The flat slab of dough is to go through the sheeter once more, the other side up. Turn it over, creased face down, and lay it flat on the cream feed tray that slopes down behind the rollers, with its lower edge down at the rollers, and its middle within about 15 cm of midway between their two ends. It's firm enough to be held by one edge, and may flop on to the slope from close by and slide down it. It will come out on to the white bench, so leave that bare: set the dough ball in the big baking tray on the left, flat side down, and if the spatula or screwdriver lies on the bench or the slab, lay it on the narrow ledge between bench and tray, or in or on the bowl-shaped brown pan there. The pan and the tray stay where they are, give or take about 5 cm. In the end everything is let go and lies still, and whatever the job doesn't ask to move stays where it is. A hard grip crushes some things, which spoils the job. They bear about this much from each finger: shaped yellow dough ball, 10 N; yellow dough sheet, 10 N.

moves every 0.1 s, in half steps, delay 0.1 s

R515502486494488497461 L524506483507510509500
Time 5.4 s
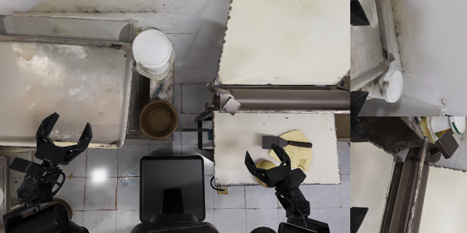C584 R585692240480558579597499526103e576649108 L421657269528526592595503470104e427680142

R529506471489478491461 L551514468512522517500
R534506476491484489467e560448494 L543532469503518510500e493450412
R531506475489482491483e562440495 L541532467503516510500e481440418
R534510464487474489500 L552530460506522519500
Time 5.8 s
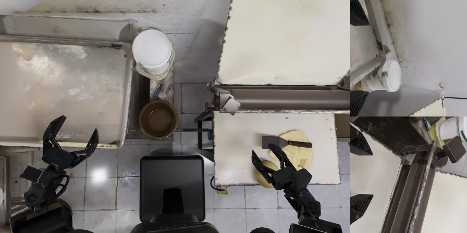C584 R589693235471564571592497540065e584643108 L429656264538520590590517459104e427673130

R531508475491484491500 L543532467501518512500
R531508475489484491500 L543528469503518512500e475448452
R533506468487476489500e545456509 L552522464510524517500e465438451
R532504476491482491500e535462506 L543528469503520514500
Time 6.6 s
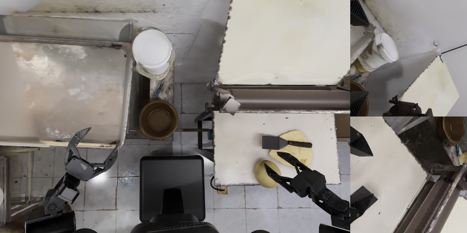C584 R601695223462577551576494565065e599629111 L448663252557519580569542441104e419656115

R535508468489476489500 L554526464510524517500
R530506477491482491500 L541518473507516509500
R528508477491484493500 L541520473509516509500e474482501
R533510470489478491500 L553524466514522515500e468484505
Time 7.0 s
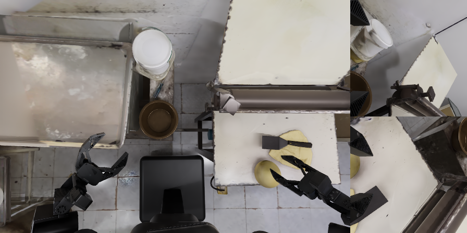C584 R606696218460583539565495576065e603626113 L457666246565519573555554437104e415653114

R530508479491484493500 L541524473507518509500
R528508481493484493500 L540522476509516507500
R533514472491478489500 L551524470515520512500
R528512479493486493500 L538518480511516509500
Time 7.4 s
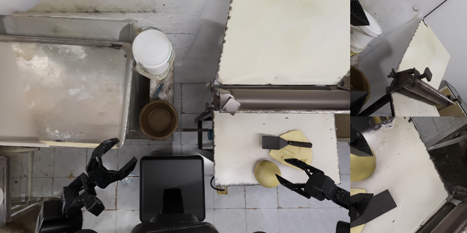C584 R612699213461588528553496585065e607623116 L468671240574520565540564435104e411652116

R530514479493484493500 L538518482511516507500
R541522469491474489500 L552526474517520508500
R535520474491480491500 L544522477515516506500
R535524474493482491500 L542524479515516506500
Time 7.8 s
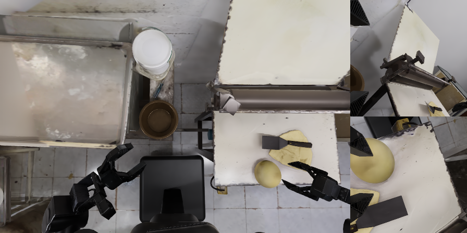C584 R619702208463591518540498591065e611621120 L476676235580518558529573437104e410655119

R541532467493476487500 L552530474519520506500
R537530472493480489500 L544526479517518504500
R535530474495480490500 L544526481517518504500
R541538471495476488500 L552532478521520504500
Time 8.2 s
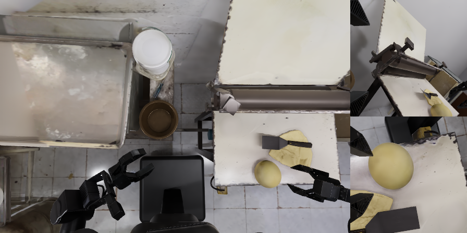C584 R627707202469595510524498597065e614621123 L486682230586515548517581444104e410660124

R537534474495482490500 L544528483518518502500
R517516486498492496500 L545530485518516500500
R504506496 L550536483522518500500
L545530485518516500500
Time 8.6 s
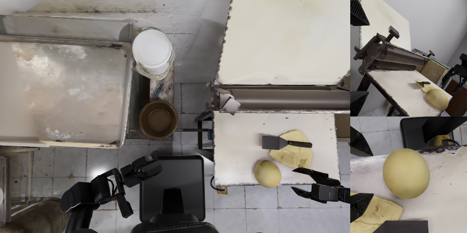C584 R632712199473596506517499599065e616621125 L496689224592510538508589455104e412667130

L543530489518516500500
L550534483522520500500
L545530487518516500500
L545528489518516500500
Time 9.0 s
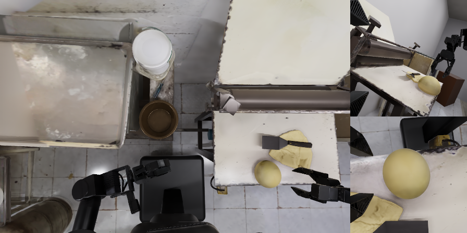C584 R632712199473596505517499599065e616621125 L505697220596507527502594467104e416675138

L547530485520518500500
L543526491518516498500
L526512499510508497500e489508529
L520508498510506499500e476502525
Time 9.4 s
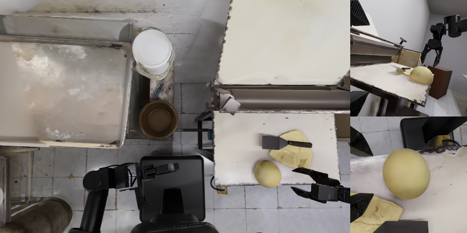C584 R632712199473596505516499599065e616621125 L513702218598503518501597478104e420679144

L521520486510510503500
L523512491510510499500
L519510494508508499500
L516506496506504499500e490502517
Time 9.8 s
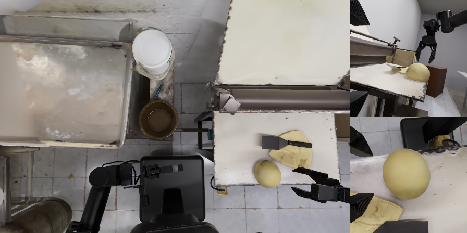C584 R632712199473596505516499599065e616621125 L517705216599504512498599485104e418680148

L512506497504504500500e485500514
L509508493504506502500
L508506497
L508504497504502500500
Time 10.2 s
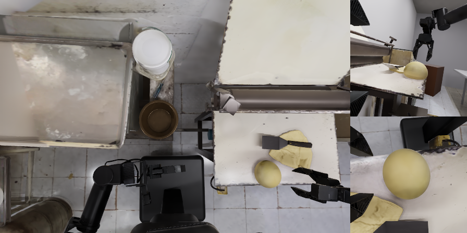C584 R632712199473596505516499599065e616621125 L519707215599504510497599487104e417681150

L510504497504504500500
L510504499
L506502499
Le490498505
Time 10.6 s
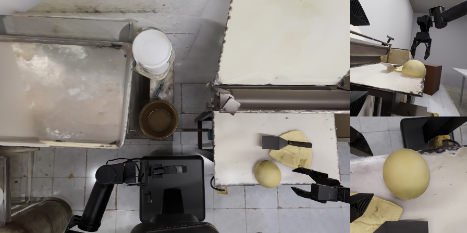C584 R632712199473596505516499599065e616621125 L520708214600504508497599489104e418681151

Le490498505
hold
hold
hold
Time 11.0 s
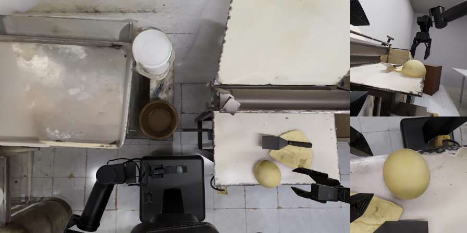C584 R632712199473596505516499599065e617621126 L520708214600504508497599489104e417681152

R500530498 L518508498504502500500
R500560498 L534520494508506497500
R498552496 L532516495506504497500
R498552498 L532516497504504498500
R500564500500502500500 L540520494506506497500
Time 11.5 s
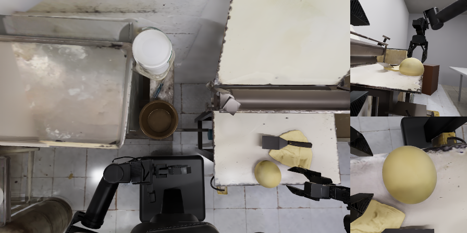C584 R632723199473596506516499599065e618623128 L526712213600502505498600494104e420683155

R498554498 L534516496504504498500
R488536499498502502500 L538516498504504498500
R482528504500500504500 L546524495506504499500
R480516504 L550518495506504497500e513508527
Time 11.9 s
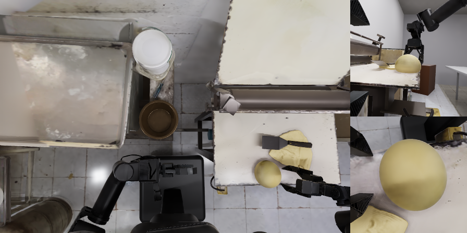C584 R630732198472596505517500598065e619625131 L534716211600501501499600498104e424685158

R480504504500500502500 L546514495e509508527
R481498506 L536516494502504500500
R482498504 L532512497
R484500502500500504500 L534508500
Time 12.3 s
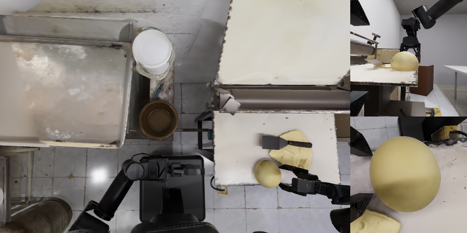C584 R627732199471596506517499599065e619626131 L542719211600500500500600500104e427686162

R484500502 L534506500
R486500501 L534506500e510504519
R484498504 L536506500e507504523
R482498504 L520508496
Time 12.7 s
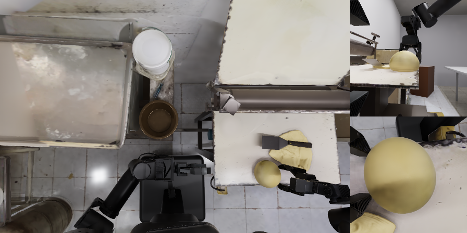C584 R625733199470595505517500599065e619626131 L549720211600500500500600499104e430687164

R482498504500502502500 L504504500
R480498504
R480498504502500504500
R480498504
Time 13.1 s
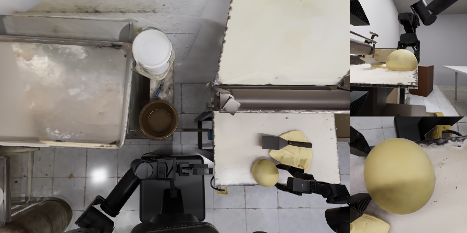C584 R622732200469595506518500598065e618626130 L550720211600500499500600500104e430687166

R480500504 Le487498513
R480500504 Le486498516
R480498504500500504500 L498506496
R480498504
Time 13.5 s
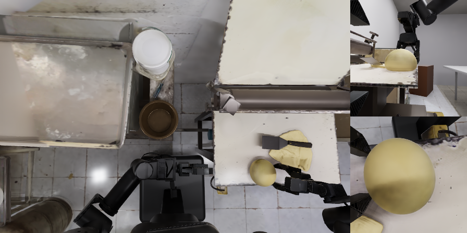C584 R619733200468595506518500598065e618626129 L550721211600500499500600500104e428687167

R482498504
R480498504
R480498504
R480498504500500504500 Le487498513
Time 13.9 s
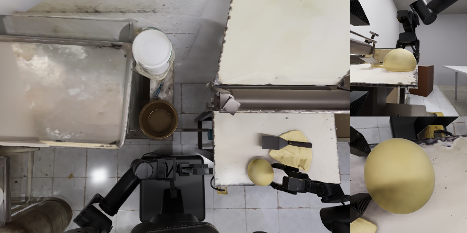C584 R616733201468594506518500598065e618626129 L550721211600500500500600499104e428687167

R482498504 Le487498513
R482498504 L500504498
R480498504
R480498504
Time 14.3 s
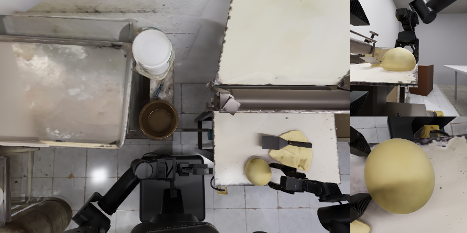C584 R613732202467594506518500598065e618627129 L550721210600500499500600500104e427687169

R480498504502500504500
R480498504
R480498504
R480498504
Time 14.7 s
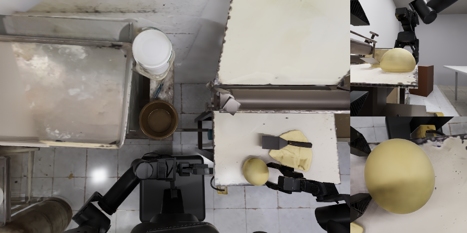C584 R610733202465594506518500598065e617627128 L550721211600500500500600499104e426687169

R480498504 Le491498511
R480498504500500504500 Le489498511
R480498504
R482498504
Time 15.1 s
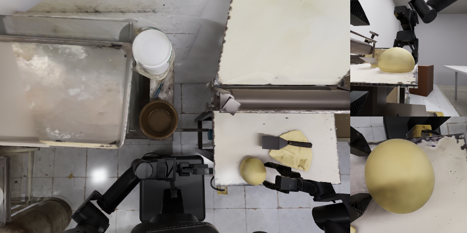C584 R608733202464593506518500598065e617627128 L550721211600500499500600500104e426687170

R481498506
R481498506
R481498506502500504500
R480496504
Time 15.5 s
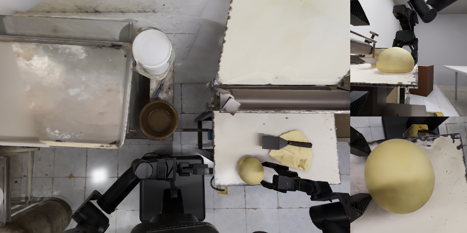C584 R605733203464593507518500598065e617627128 L550721211600500500500600499104e425687170

R480496504
R480498504
R480498504500498504500
R480498504
